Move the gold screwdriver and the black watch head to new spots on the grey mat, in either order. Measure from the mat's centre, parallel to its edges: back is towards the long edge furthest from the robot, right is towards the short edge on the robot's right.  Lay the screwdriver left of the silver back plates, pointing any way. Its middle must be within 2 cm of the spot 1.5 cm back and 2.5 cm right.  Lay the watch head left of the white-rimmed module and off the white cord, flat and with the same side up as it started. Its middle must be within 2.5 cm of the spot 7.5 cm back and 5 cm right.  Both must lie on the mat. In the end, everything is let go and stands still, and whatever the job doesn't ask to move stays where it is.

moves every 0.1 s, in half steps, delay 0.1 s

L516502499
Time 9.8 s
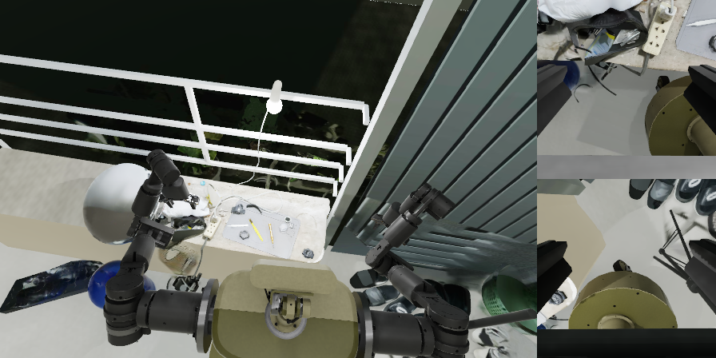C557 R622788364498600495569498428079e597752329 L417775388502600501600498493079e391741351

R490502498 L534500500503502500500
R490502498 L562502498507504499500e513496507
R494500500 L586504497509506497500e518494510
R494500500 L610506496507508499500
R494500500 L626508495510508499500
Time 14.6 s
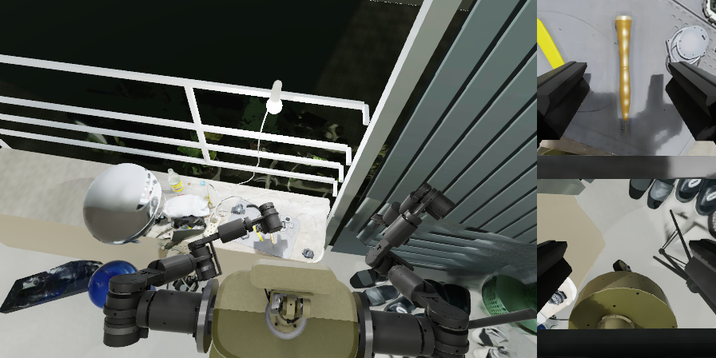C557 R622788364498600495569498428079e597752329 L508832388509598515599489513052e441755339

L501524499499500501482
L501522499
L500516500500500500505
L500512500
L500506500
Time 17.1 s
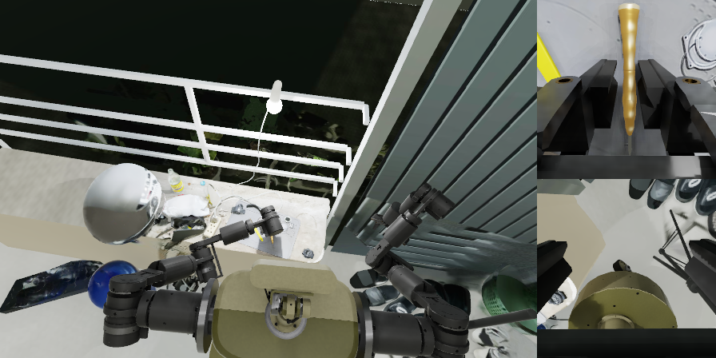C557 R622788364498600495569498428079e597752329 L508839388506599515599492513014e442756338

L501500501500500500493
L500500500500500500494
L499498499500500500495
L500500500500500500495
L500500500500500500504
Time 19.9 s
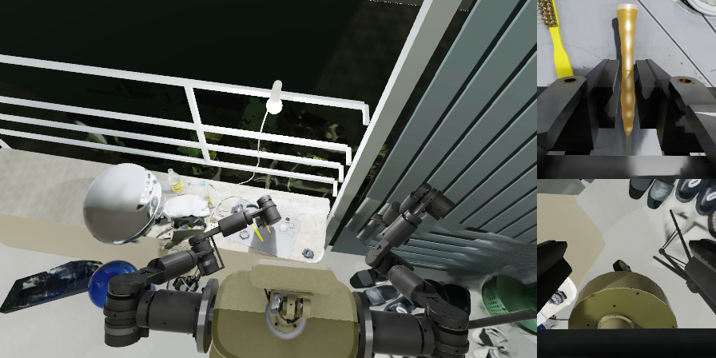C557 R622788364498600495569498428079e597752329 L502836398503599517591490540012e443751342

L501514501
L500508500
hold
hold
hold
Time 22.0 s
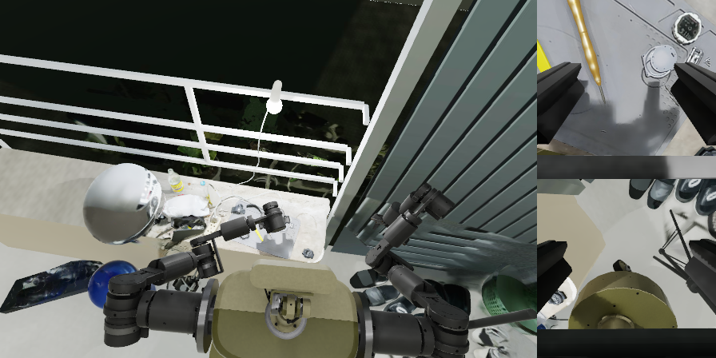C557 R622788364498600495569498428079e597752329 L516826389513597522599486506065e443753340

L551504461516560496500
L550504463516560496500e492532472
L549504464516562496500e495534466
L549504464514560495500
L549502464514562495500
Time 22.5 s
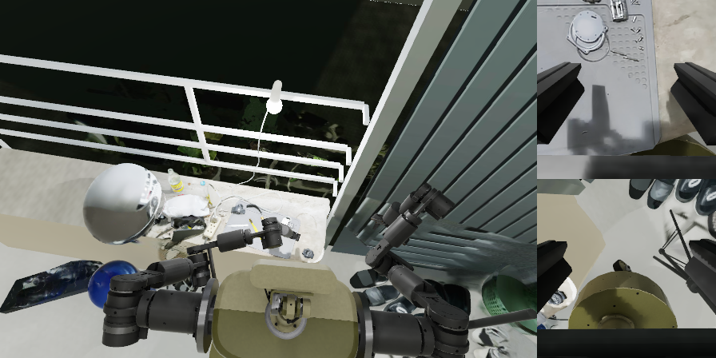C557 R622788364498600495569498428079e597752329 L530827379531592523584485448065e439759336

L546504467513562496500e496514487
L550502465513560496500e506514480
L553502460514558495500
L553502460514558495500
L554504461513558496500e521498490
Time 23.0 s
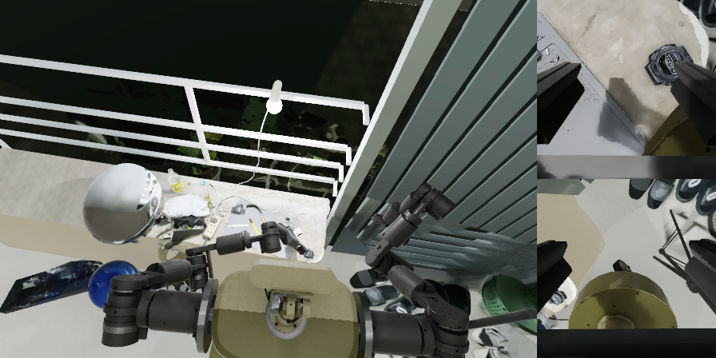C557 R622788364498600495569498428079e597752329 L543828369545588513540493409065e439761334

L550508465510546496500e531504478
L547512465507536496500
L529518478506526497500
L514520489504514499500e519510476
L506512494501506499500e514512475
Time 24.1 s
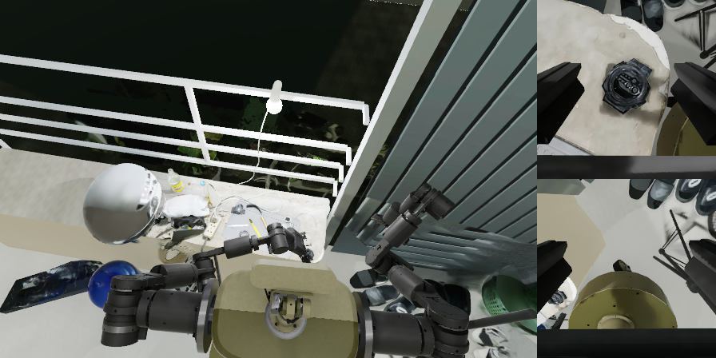C557 R622788364498600495569498428079e597752329 L553833363550586504509500400065e445762329

L501530501
L503532500e516508476
L501524499e517508475
L501516496
L500508500
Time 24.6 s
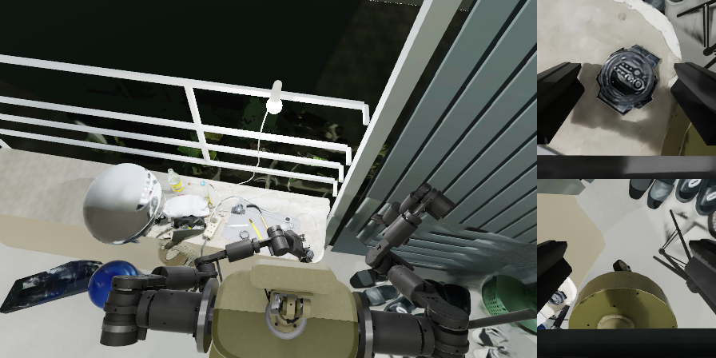C557 R622788364498600495569498428079e597752329 L553840363550586504509499400065e447763327

hold
hold
hold
L500500500501500501494
L500500500501500501494
L500500500500500500489
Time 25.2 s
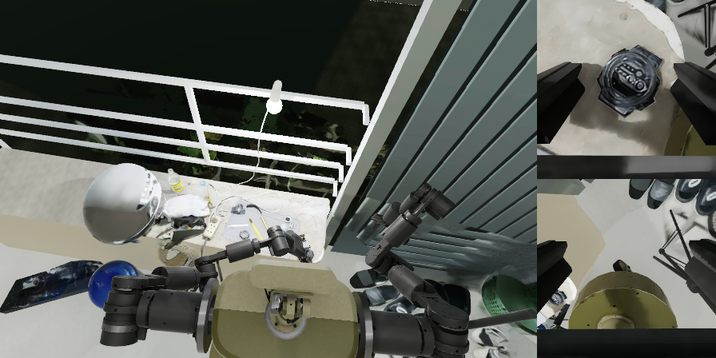C557 R622788364498600495569498428079e597752329 L553840363550586505509500400059e447763326

L500500500500500500489
L500500500500500500489
L500500500500500500489
L500500500500500500489
L500500500500500500494
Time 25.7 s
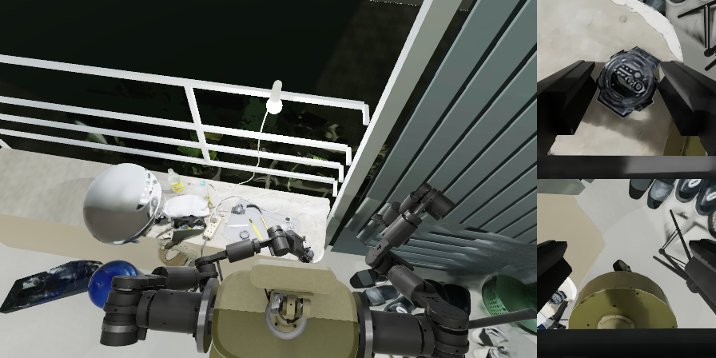C557 R622788364498600495569498428079e597752329 L553840363550586504509500400048e447763326

L500500500500500500494
L500500500500500500494
L500500500500500500504
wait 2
L500490500
L500478500
L494460508
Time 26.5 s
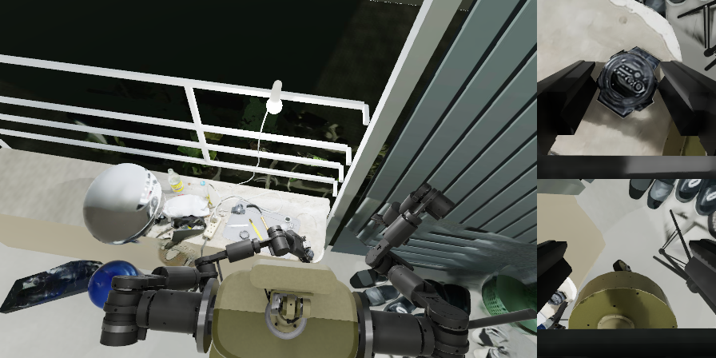C557 R622788364498600495569498428079e597752329 L553838363550586504509500400048e446763327

L487446515
L464454541501484501500
L445470564499468501500
L438486571501452501500
L442496567501442501500
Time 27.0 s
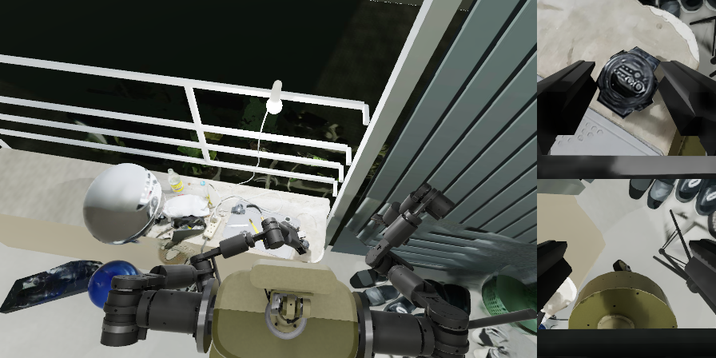C557 R622788364498600495569498428079e597752329 L543828375548587516532500405048e443764327

L447500557500440500500
L450500557500438500500
L453500554501438501500
L454498553501440501500
L453498554501440501500e518488505
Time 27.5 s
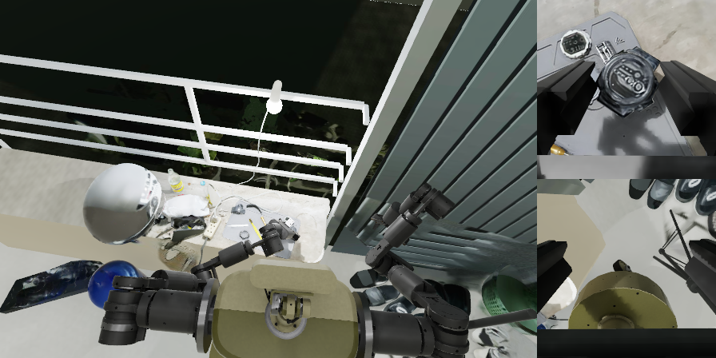C557 R622788364498600495569498428079e597752329 L530828390531587539578500438048e444767321

L450496557501440501500e512478530
L448496562501446501500
L447500560501452501500
L458514549501470501500
L468526539501486501500
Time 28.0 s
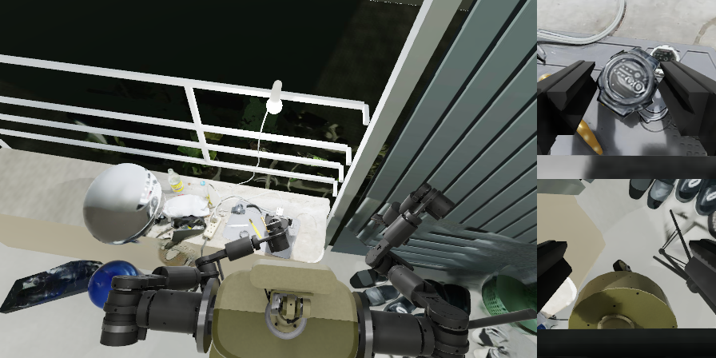C557 R622788364498600495569498428079e597752329 L516829405509587549598501480048e448762327

L483526520500494500500
L496520507
L500512503
L500504500
hold
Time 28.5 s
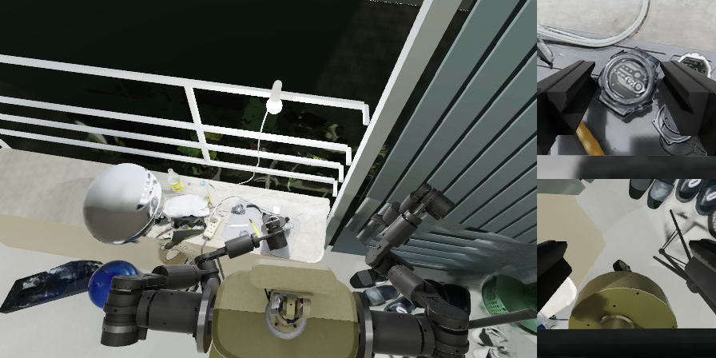C557 R622788364498600495569498428079e597752329 L514834407508587549598501482048e447762328

hold
L499508499
L499518499
L499520499
L499520499
L499514499
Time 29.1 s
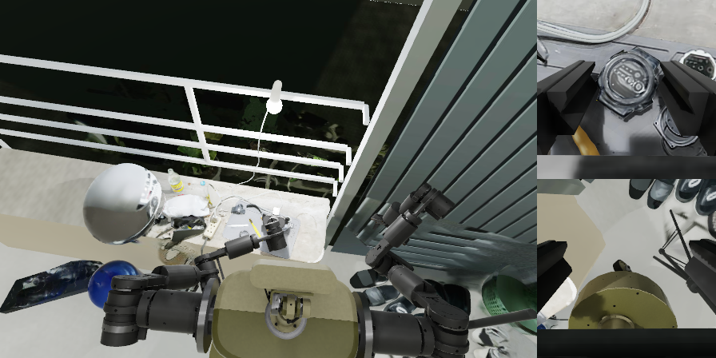C557 R622788364498600495569498428079e597752329 L514837407508587549598501482048e447762328

L500508500
L500504500
hold
hold
hold
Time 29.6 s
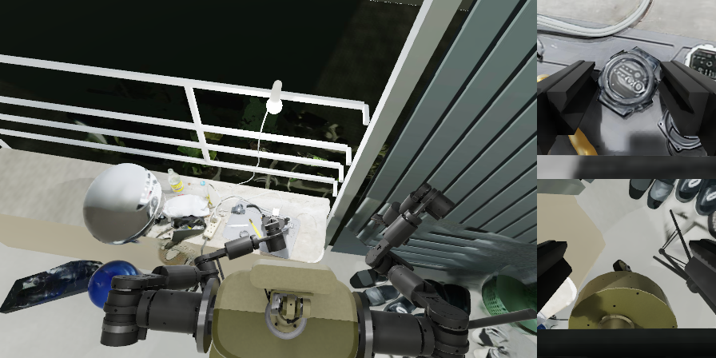C557 R622788364498600495569498428079e597752329 L514839407508587549598501482048e447762327

L500500500500500500514
L500500500500500500513
L500498500500500500510
hold
L500490500
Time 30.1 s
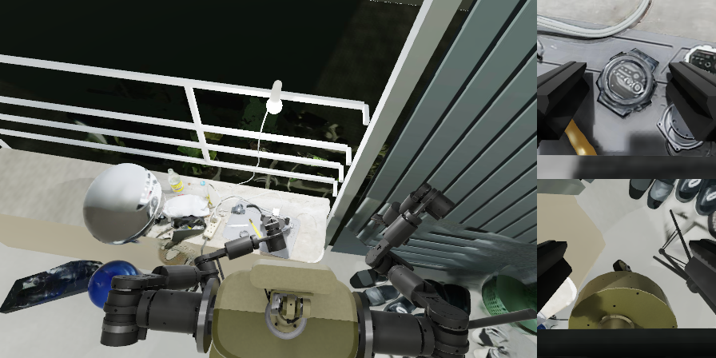C557 R622788364498600495569498428079e597752329 L514838407508587549598501482059e447762327

L500482500
L500460497
L497440494
L496424482
L495416469
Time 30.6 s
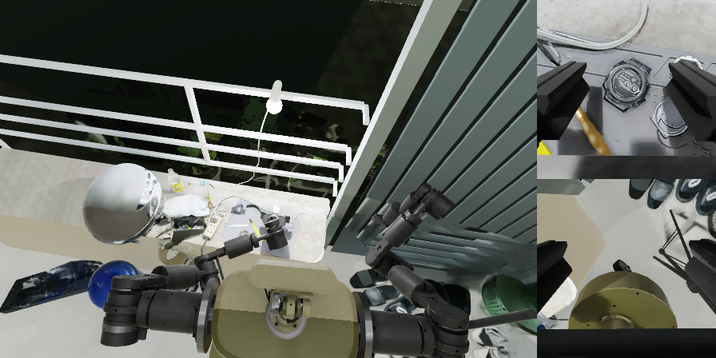C557 R622788364498600495569498428079e597752329 L513826405508587549598501483059e447762328

L493430465e491502506
L492446463e490502504
L492464472
L497476483
L499490490
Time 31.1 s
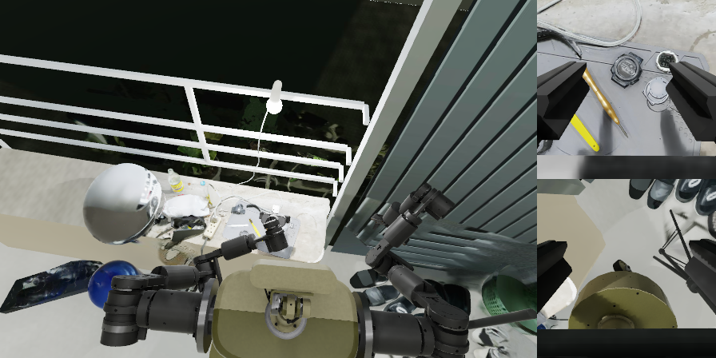C557 R622788364498600495569498428079e597752329 L512813397508587549598500483059e446763328

L500496497
hold
hold
hold
hold
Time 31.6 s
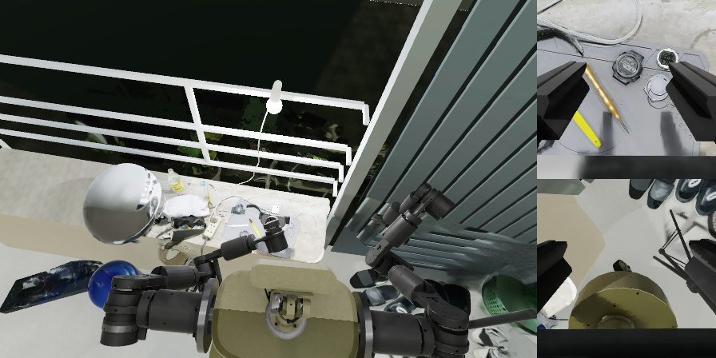C557 R622788364498600495569498428079e597752329 L512813397508587549598501483059e446763327

hold
hold
hold
hold
hold
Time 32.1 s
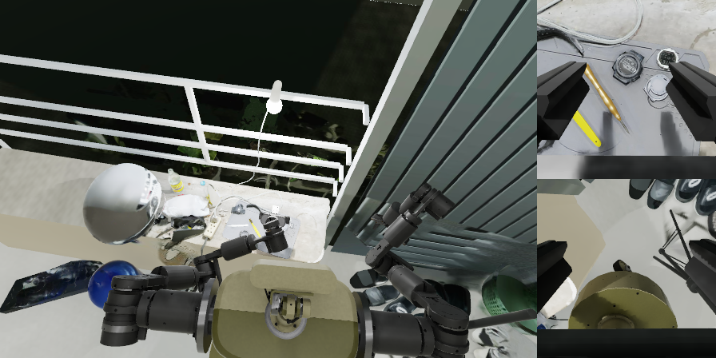C557 R622788364498600495569498428079e597752329 L512813397508587549598501483059e446763327

hold
hold
hold
hold
hold
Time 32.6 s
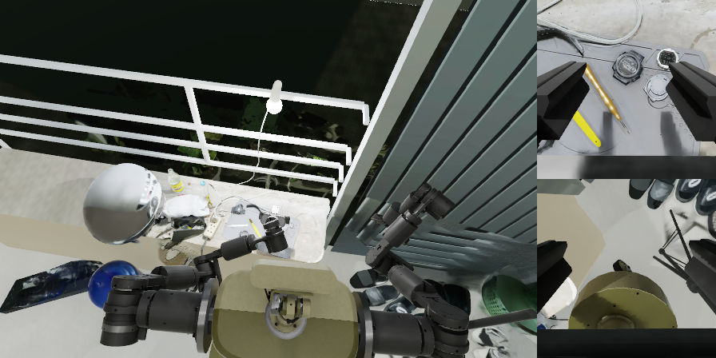C557 R622788364498600495569498428079e597752329 L512813397508587549598501483059e446763327

done
